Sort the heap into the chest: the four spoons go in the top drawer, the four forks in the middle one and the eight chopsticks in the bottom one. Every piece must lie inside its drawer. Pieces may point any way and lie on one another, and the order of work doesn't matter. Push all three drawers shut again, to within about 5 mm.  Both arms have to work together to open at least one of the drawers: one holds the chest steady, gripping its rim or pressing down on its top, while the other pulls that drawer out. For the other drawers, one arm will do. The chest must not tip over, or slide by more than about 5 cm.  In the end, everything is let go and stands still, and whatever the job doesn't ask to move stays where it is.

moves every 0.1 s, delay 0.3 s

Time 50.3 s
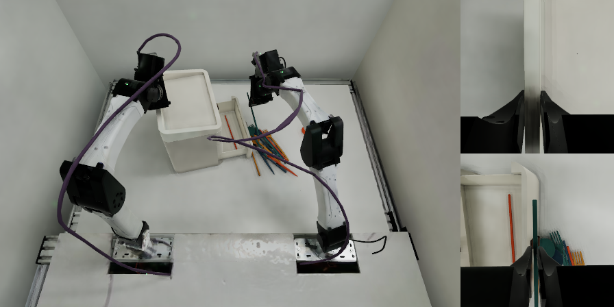C560 R524704424462579548593529525004 L443676398483571569597501524016

R448539491496501502497 L499507501
R459540497497502501497 L499507501
R471547502498503500497 L499507501
R481550504499503500497 L499507501
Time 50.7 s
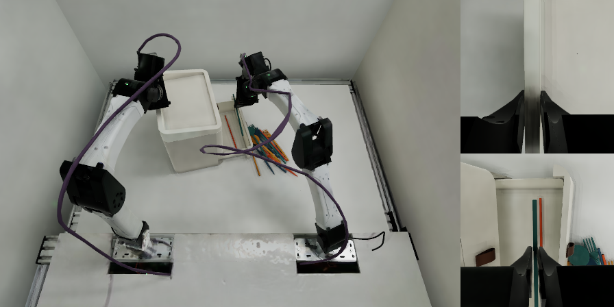C560 R508705421457578546590536525004 L443676398483571569597501524016

R486552505499503499497 L499507501
R490551503498502499497 L499507501
R490545503 L499507501
R489542502 L499507501
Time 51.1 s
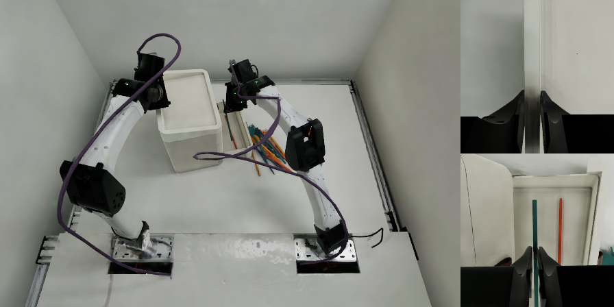C560 R500711419456577545590537524004 L443676398483571569597501524016

R491543500 L499507501
R492543499 L499507501
R493543499498501498497 L499507501
R493543498498501498497 L499507501
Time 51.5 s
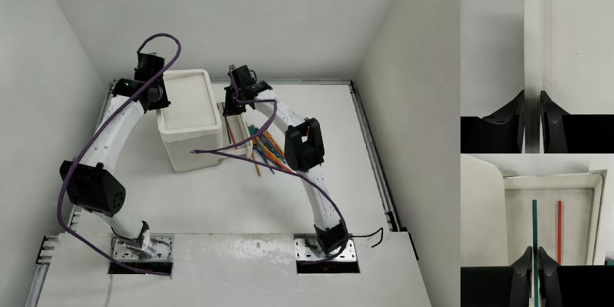C560 R499716420456577547590538524004 L443676398483571569597501524016

R494544498497501498497 L499507501
R494542498497501498497 L499507501
R494538498497501498514 L499507501
R495536498497501497513 L499507501
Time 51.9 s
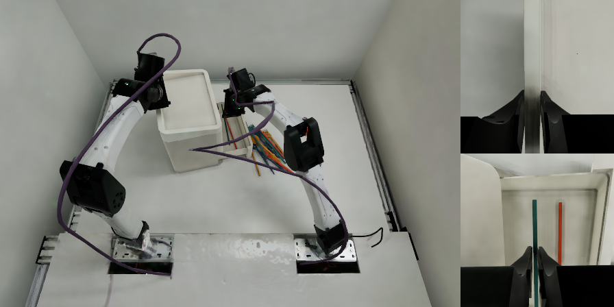C560 R498719420456576547590538524004 L443676398483571569597501524016

R495535497497500497511 L499507501
R496535496497500497500 L499507501
R496534496497500497500 L499507501
R496533497497500498500 L499507501
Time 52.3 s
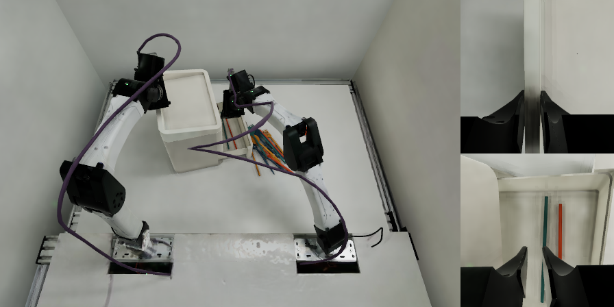C560 R498720421456576548590538523016 L443676398483571569597501524016

R496533496497500498500 L499507501
R496534496497500497500 L499507501
R496534496496500497500 L499507501
R496533496496500497500 L499507501
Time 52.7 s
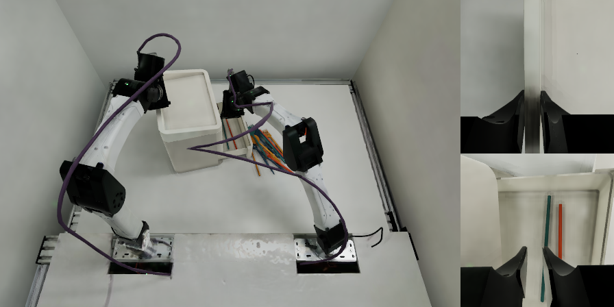C560 R498721421456576548590538523016 L443676398483571569597501524016

R497533496496500497500 L499507501
R496532496497500497500 L499507501
R496531496497500498500 L499507501
R496530496497500498500 L499507501
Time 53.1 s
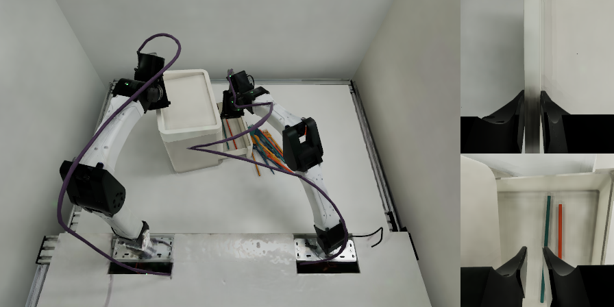C560 R498721421456576548590538523016 L443676398483571569597501524016

R496531496497500498500 L499507501
R496531496497500498500 L499507501
R496530496497500498500 L499507501
R496531496497500498500 L499507501
R496531495497500498500 L499507501
R497531496497500498500 L499507501
R497531495497500497500 L499507501
R496529496497500498500 L499507501
R496529496497500498500 L499507501
R496529496497500498500 L499507501
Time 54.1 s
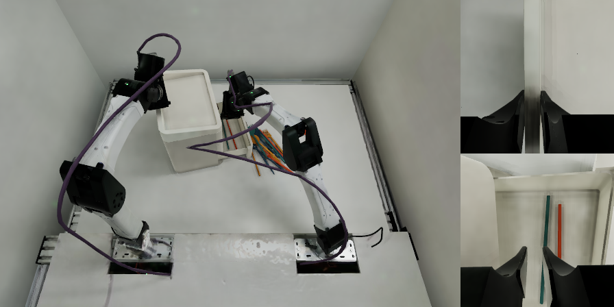C560 R498722421456576548590538523016 L443676398483571569597501524016

R496529496497500498500 L499507501
R496529496497500498500 L499507501
R497528496497500498500 L499507501
R498524496497500498500 L499507501
R500514498 L499507501
R500502501 L499507501
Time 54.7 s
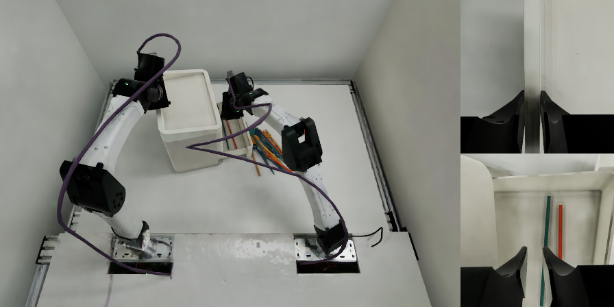C560 R497723421456576548590538524016 L443676398483571569597501524016

R501498502 L499507501
R501498502 L499507501
R501499502 L499507501
R503483502 L499507501
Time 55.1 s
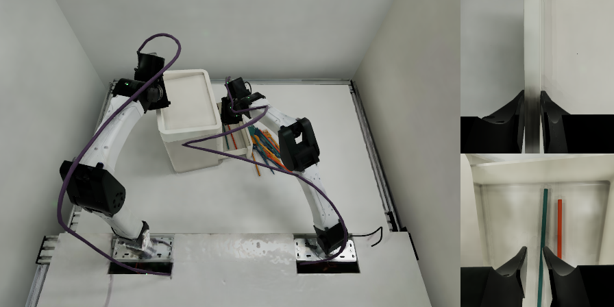C560 R497730419457578545590537523016 L443676398483571569597501524016

R505467503 L499507501
R512450504 L499507501
R517436507 L499507501
R531444509 L499507501
R544456508 L499507501
R548469506 L499507501
